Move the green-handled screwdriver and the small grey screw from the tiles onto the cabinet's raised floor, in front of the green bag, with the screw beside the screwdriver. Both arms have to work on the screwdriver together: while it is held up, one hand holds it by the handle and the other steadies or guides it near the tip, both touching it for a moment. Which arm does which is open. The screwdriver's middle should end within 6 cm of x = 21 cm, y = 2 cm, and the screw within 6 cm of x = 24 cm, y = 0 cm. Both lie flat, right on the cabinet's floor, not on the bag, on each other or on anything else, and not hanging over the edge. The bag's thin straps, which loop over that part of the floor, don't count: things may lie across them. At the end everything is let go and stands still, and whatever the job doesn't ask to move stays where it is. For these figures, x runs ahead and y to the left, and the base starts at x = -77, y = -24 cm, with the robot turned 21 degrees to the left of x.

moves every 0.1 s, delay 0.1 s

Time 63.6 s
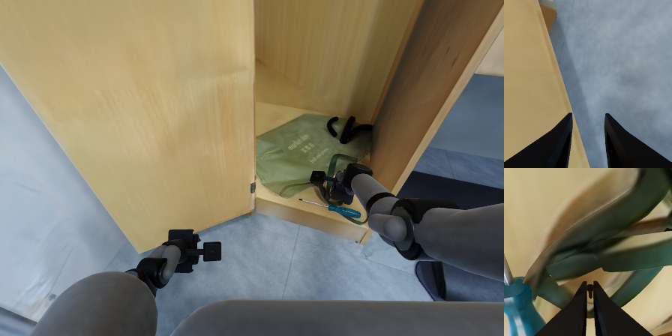C545 R572675386504597525538476589005e561579298 L459663336525580555502556417027e439599223

R500501498e495502500
Re495502500
R501501499e494501501
R502501500e493501501
Re492502501
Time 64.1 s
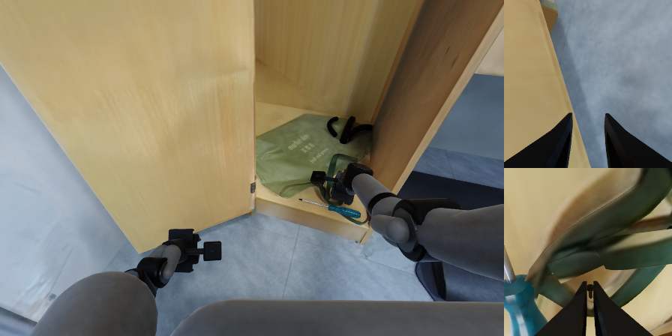C545 R573675386504597524539476589005e562579298 L459662336526579555502557418027e439599223

R500502500e493503500
R497502500e493502500
R497502499e493502500
R498502499e494502500
Re493502500
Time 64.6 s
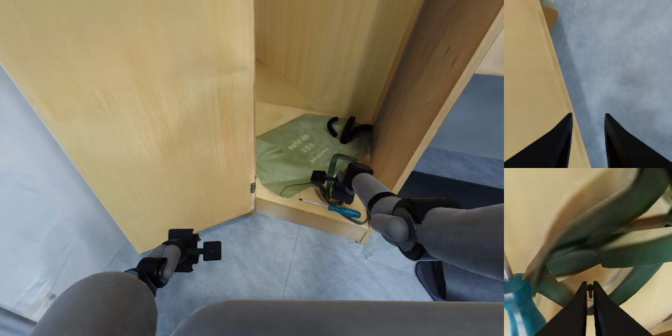C545 R572675386503597524538477589005e562579298 L459662336525579555502557418027e439599223

R504501500e493502500
R503501500e493502500
Re493502500
Re493502501
Re493502501
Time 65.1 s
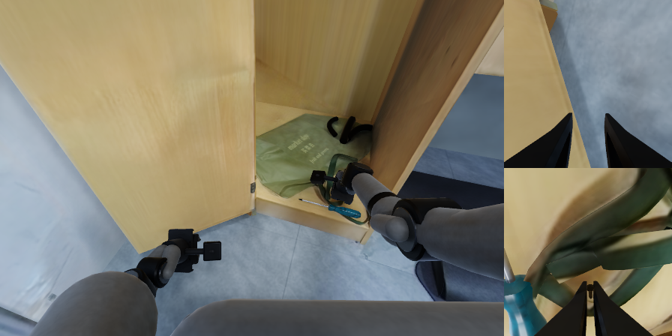C545 R572675386503597524539476589005e562579298 L459662336525579555502557418027e439599223

R500502500500500499514
R500501500500501499509
R499502500500501500505
R497502500
R498502500
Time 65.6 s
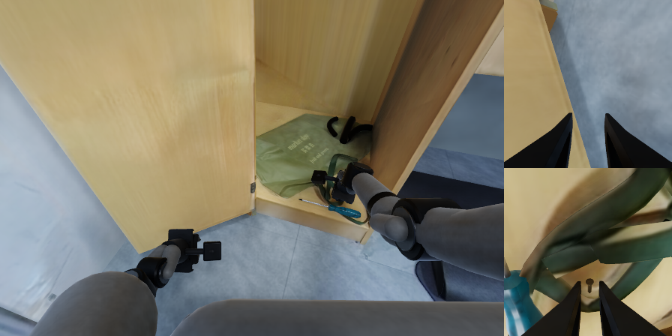C545 R573675386505597524539476589015e562579298 L459662336525579555502557418027e439599223

hold
R503487511504500500500
R499489498503500500500
R504481491504500499500e550511474
R506482473504501499500e557510466
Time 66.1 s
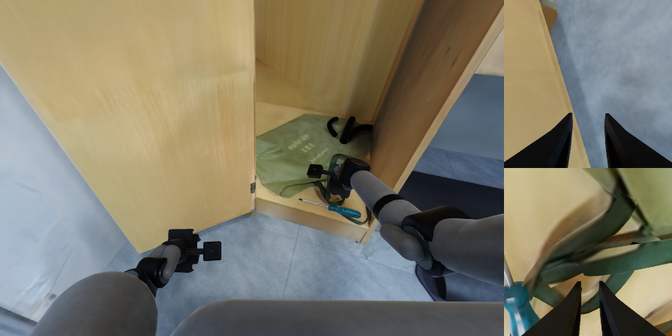C545 R568669388502596529538472588015e568582294 L459662336525579555502557418027e439599223

R510477470506502497500
R503480470506502498500
R495492469503501499500
R491500469
R495499476
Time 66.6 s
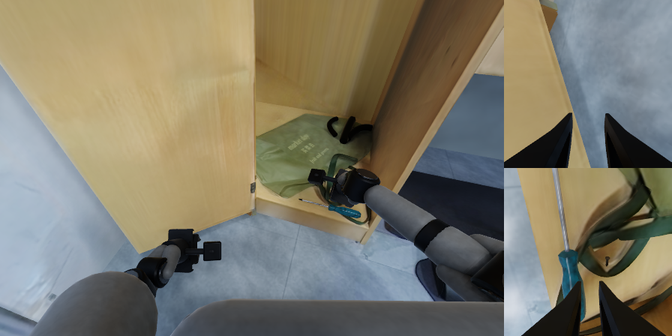C545 R566660374504593536539466586015e587586278 L459662336525579555502557418027e439599223

R500498489
R499498492502500499500
R497498490
R496499488
R499500490
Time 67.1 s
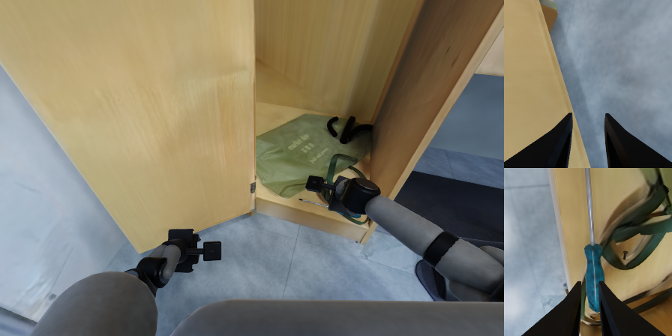C545 R563659367504593536539465585015e590587274 L459662336525579555502557418027e439599223

R500499493
R499499493501500500500
R498499492
R499500492
R499500494
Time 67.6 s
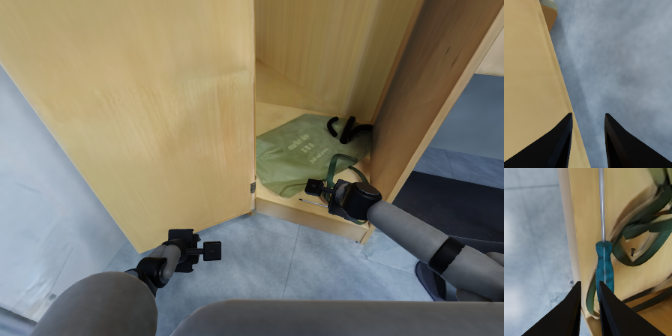C545 R562658364504593537539465585015e592587271 L459662336525579555502557418027e439599223

R500501497
hold
hold
hold
hold
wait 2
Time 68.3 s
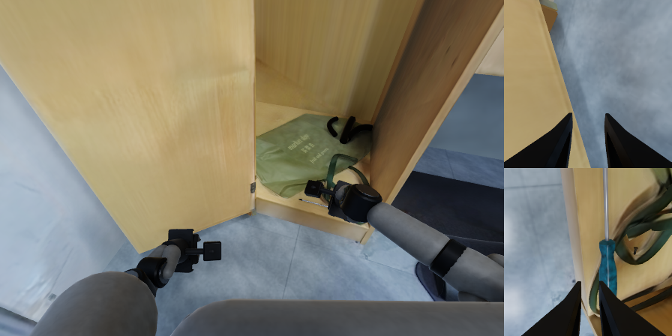C545 R562658363504593537539464585015e593587271 L459662336525579555502557418027e439599223

hold
hold
hold
hold
hold
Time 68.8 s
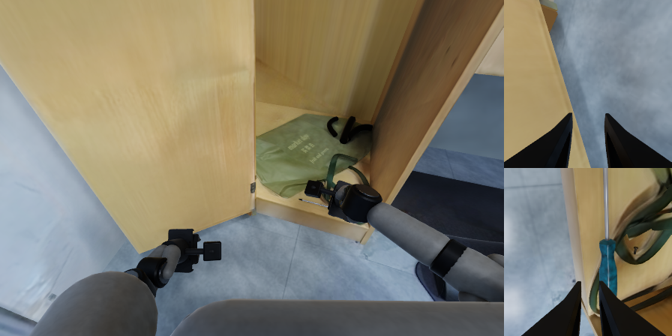C545 R562658363504593537539464585015e593587270 L459662336525579555502557418027e439599223

hold
hold
hold
hold
hold
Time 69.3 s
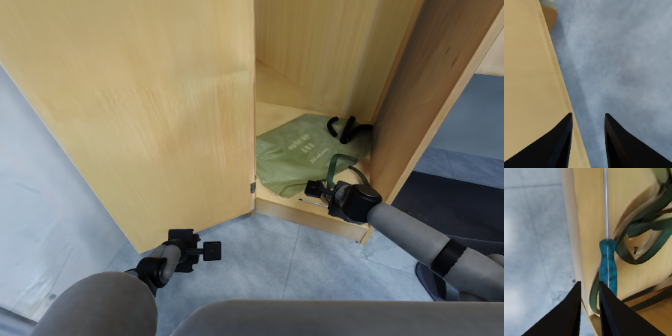C545 R562658363504593537539464585015e593587270 L459662336525579555502557418027e439599223

hold
hold
hold
hold
hold
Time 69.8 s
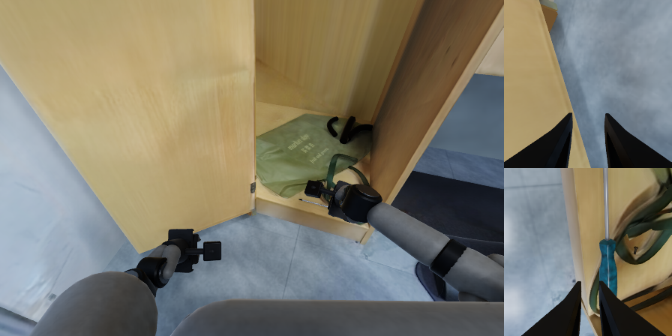C545 R562658363504593537539464585015e593587270 L459662336525579555502557418027e439599223

done
